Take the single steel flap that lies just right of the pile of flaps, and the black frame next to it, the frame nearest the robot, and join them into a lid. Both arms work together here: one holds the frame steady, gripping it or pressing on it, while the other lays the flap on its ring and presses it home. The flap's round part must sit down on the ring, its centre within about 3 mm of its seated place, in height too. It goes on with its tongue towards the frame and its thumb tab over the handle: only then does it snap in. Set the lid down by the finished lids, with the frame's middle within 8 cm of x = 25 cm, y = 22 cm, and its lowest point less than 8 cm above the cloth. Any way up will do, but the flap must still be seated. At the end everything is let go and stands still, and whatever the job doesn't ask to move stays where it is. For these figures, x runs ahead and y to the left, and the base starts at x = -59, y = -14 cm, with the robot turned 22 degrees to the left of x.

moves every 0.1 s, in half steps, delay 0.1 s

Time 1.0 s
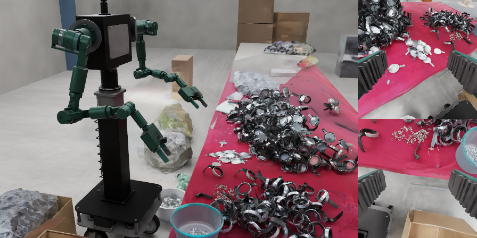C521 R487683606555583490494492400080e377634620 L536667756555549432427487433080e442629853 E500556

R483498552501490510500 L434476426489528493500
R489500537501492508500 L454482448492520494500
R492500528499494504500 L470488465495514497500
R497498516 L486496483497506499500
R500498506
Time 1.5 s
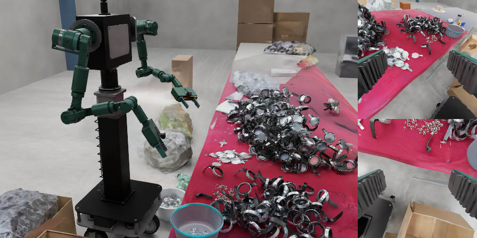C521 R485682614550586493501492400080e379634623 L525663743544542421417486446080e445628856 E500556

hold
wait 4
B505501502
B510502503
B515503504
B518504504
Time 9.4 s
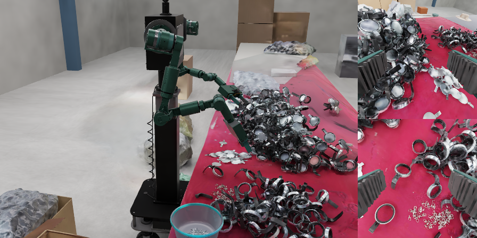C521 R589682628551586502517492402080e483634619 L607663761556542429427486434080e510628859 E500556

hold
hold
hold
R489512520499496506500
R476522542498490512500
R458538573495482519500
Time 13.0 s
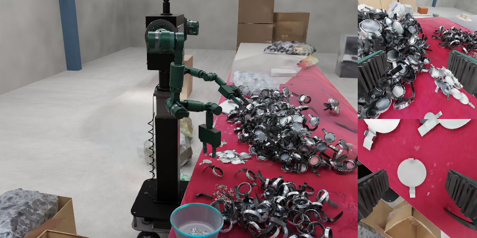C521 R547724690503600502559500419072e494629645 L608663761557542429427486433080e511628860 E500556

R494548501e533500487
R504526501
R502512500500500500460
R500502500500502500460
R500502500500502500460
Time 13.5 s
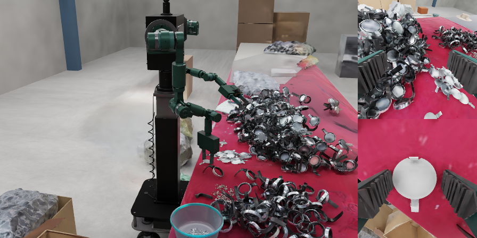C521 R546733691502600502558500419058e498629644 L608663761557542429427486433080e511628860 E500556

R500502500500500500460e509500493
R500500500500500500460e509502493
R500500500500500500460
hold
hold
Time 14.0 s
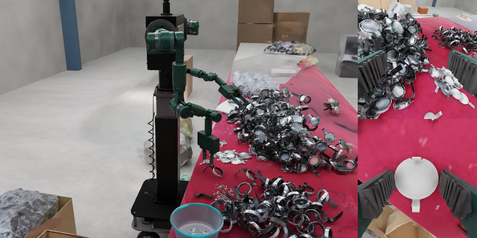C521 R546733691502600502558501418055e499629643 L608663761557542429427486433080e511628860 E500556

R500478500 L490498487500506498460
R500454500 L480498475497512496460
R500420498502498498490 L468498458493518497460
R502390498505498495490 L458494445491522495467
R509382491528490484490e459520407 L448492433491528491478
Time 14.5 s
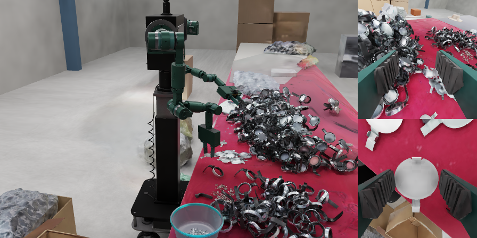C521 R547719691504600503558501418055e495630638 L602662754550538422420486442043e516627863 E500556

R514384484547482473490e447520356 L443492423488532490490
R513400478552480469490 L443490421488534489500
R515416474554478466490 L443492419491534491500
R515422480556478466490 L445490421489534491500
R512432472554480466490 L447490420488534489500
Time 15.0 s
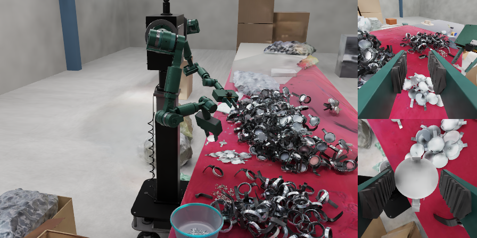C521 R552689687526580554576517438055e484629600 L584660731523524406404489474028e538622863 E500556

R512432470556480468490 L445492421488534489500
R500440484547480475490 L442488419488534489500
R509462479534490485490e513462436 L465492454493520493500
R515470476531492488490 L469494450493518493500
R510468484529494488490 L475498463495512497500
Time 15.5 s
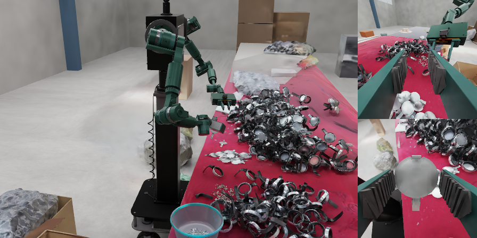C521 R554676683530549582589517458055e485619573 L573658715502516401400495497027e557618853 E500556

R512446484542490480490 L469492450493518495500
R513430480555482472490 L461496425491522495500
R515426476558480470490 L459500409493520495500
R515432478554480470490 L472496413495510497500
R515434480551480473490e582526565 L484502426
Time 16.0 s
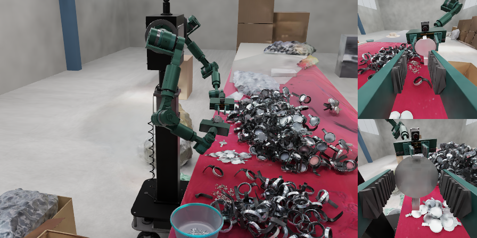C521 R557659676520497598598507480055e484626586 L563658695486511402401500514027e564617833 E500556

R514448486537488479490e570516553 L490504447
R511466490524492486490 L491500463
R504480497513494492490 L495500482
R502496500
hold
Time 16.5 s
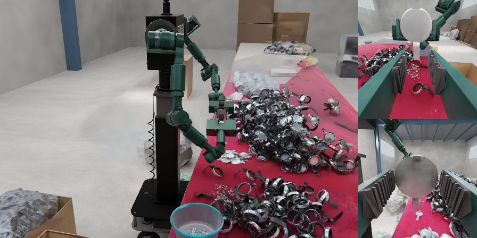C521 R561650673512475596599497487055e497629595 L562659687486511402401500514027e562618822 E500556

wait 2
L500504484
L500508470
L497508462
L494506460
L494502469
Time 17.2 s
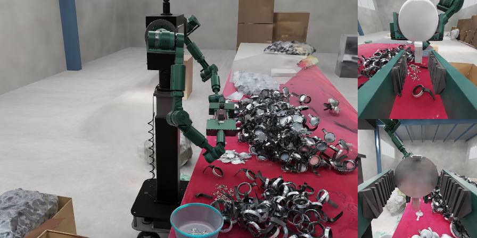C521 R560650673512475596599498487055e497629595 L562661681486511402401500514027e561618816 E500556

L495500478
L496500488500500502472
L497500496500500502472
L500502500500500500482
L500502500500500500489
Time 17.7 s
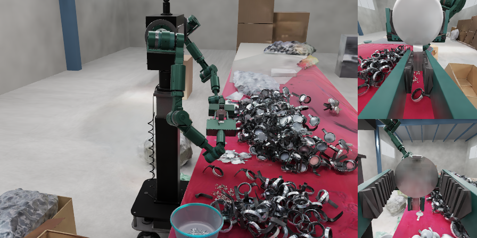C521 R560650673512475596599498487055e497629595 L561661677486511402401500514012e559618811 E500556

L500500500500500500489
L500500500500500500489
hold
R502502500500500500518
R500502498500500500518
R497506476500500500514
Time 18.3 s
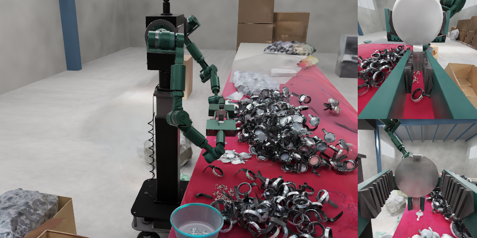C521 R560651673512474596599498487069e496628594 L561661677486511402401499514012e559618811 E500556

R496512456
R489530439495512511500
R483546426491524520500
R478556455484536530500
R474560487479546541500
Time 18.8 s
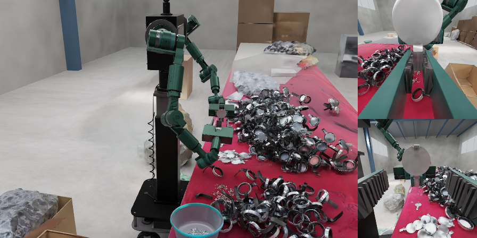C521 R558659660530484594595509471073e482626591 L561661677487511401401499513012e558618812 E500556

R477556497479548541500 L502500498503494510490
R473560496479548541500e345474549 L504502497504490518490
R475558497481550541488e358470570 L506504499508482531490
R474558500481550541488 L510506497510474541490
R474558500480550543494 L510508497511470549490
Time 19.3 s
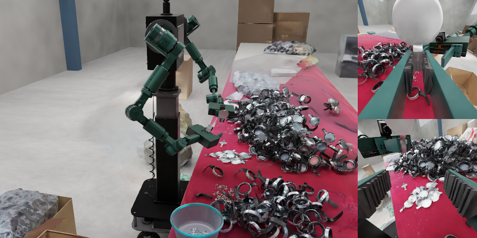C521 R552674660569520570563531429063e446620600 L563662676497514401403478500012e552621813 E500556

R473560498480548543500 L508510497513468551490
R473558498481548541500 L508510497513468553490
R474556500479550539500e460476578 L506510497512468555490
R476558499480550541500e489494550 L506510497513468553490
R476560501482548541500 L507506495511468553490
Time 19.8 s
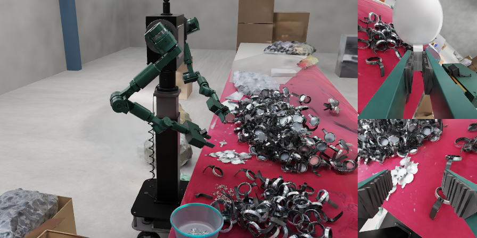C521 R546689659577556531515531406062e431613618 L566664675515528405425440471012e531628811 E500556

R478562499479548539500 L503506495512468553490
R482566499482550541500e545522605 L508508497514468553490
R486570504483546539500e565528604 L507506495513470547490
R494574503483542535500 L512506496512474539490
R496558503487530524500 L508504499508482525490
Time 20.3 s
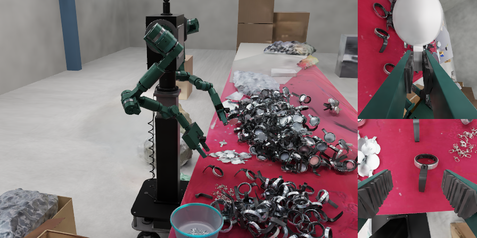C521 R540707658555583487465508407062e440617638 L568666674523548415474419447012e514626799 E500556

R503540506494520515500e560522528 L506502499506488517490
R504518501497510507500e536520495 L504502499503494510490e520500499
R504506497
hold
hold
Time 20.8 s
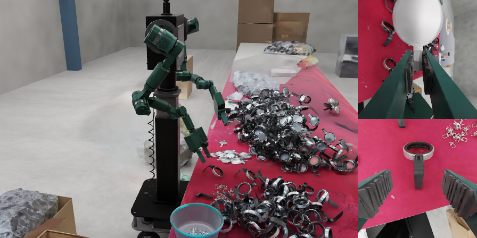C521 R541714658544586476453500412062e451620647 L568666674523554419488419443012e518626798 E500556

hold
hold
R496518501498500500473
R492534501498500498473
R500546498498500498482e532524467
R505556493498500500493e547530463
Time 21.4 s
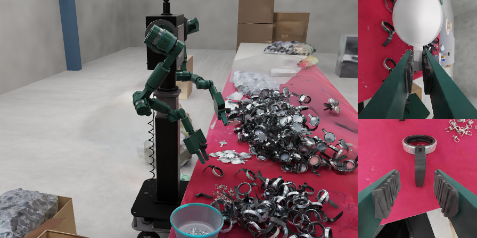C521 R540719659544586475452500412040e452621647 L568666674523554419488419443012e518626798 E500556

R511542492
R510526497
R508514497500500500464
R504504499500500500464e517510477
R500502500500500500474e513510478
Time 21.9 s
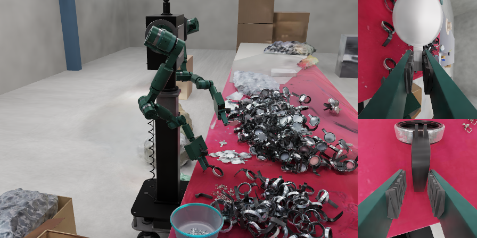C521 R541727658544586475452499412022e459626642 L568666674523554419488419443012e518626798 E500556

R502500498498500500484
R500500500500500500484
R500500500500500500484
hold
hold
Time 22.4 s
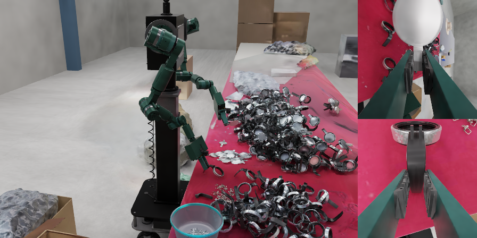C521 R541727657545586474453499412018e460627639 L568666674523554419488419443012e518626798 E500556

R500480500 L500502500501498504490
R500460500 L500504500503496506490
R509444505491484495490 L502508500503494510490e522498499
R517434508482468490490e484502462 L504508497502492516490e530498500
R524450511476456487490e499508448 L506512501505488518490
R528472510472448486490 L504512499507486521490
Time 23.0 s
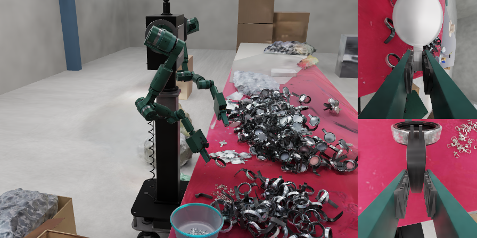C521 R545713659555580475471490405018e457626633 L569668674523559422501420440012e522625796 E500556

R530478512469446484490 L504514497508486525490e532490485
R532482514469446484490 L506516497506484527490e540490486
R532484514469446484490 L506516497506482527490
R530484512471446484490 L506514497508482527490
R530484514471446484490 L504514499508486525490
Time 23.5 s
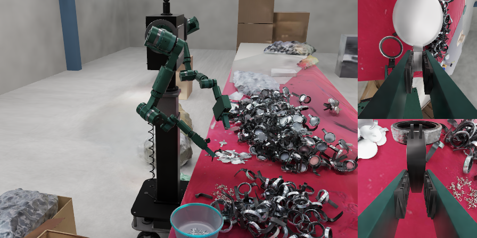C521 R553708663575565489518464408018e461629619 L570673674518569430530428437012e529622792 E500556

R532484512469446484490 L504512499505488522490
R528484512472450486490e521500449 L504510497505488518490
R526486510474454488490e520498453 L504508497504490514490
R519492505480468491490 L502504500501494510490
R513494504489480493490 L500502500501496508490e531494504
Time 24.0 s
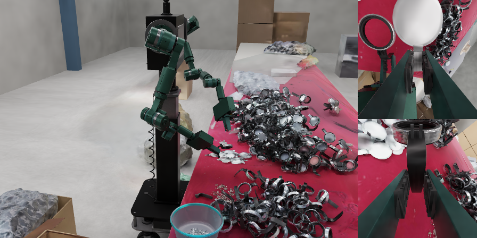C521 R559705665583555509547440435018e467629606 L571675673513574434546436438012e535619789 E500556

R506496501495490497490 L500502500501496506490e527494504
hold
hold
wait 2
L493510505
L483520510
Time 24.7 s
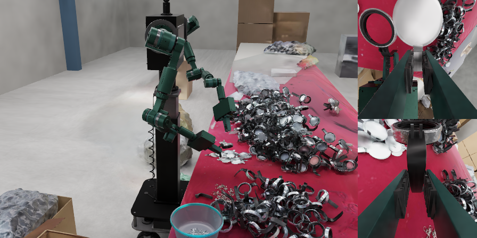C521 R560705666583554512549438439018e469629603 L571676674513574434548438439012e538618790 E500556

L470534518498502502490
L461544524e501518536
L461550524499500504490e503516534
L465552523
L475540510
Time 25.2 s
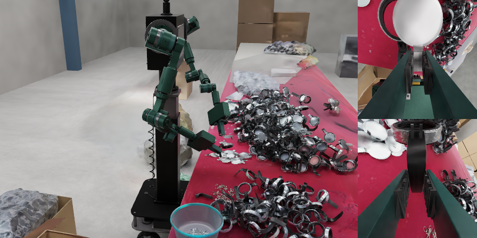C521 R560705666583554512549438439018e469629603 L562687679510573433550438439012e536622796 E500556

L488530498500502502490
L497520490e519492491
L500512486e523490489
L505512489
L507510493
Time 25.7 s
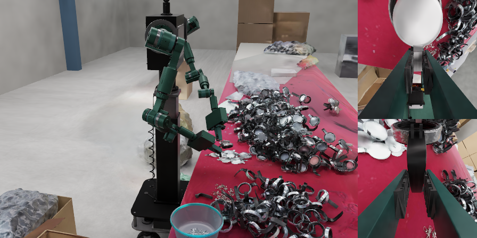C521 R560705666583554512549438439018e469629603 L561694678509574433550439439012e537621795 E500556

L503506495
hold
hold
hold
L504500501
L507502503
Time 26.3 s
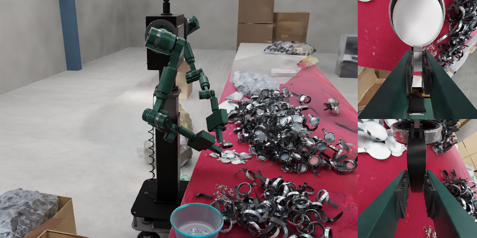C521 R560705666583554512549438439018e469629603 L561694677509574433550438439012e537620793 E500556

L506506499
L505510495
L505512493e517490490
L501510490e518488487
L503512492
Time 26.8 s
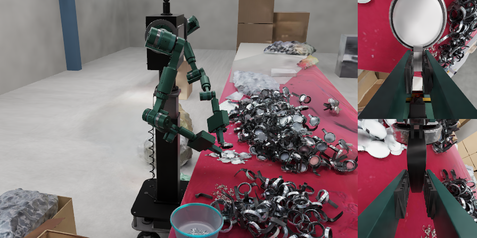C521 R560705665583554512549438439018e469629603 L562696676509574433550438439012e539619792 E500556

L503510490
L501506492
L501504494
L500498502
L497488508e523506523
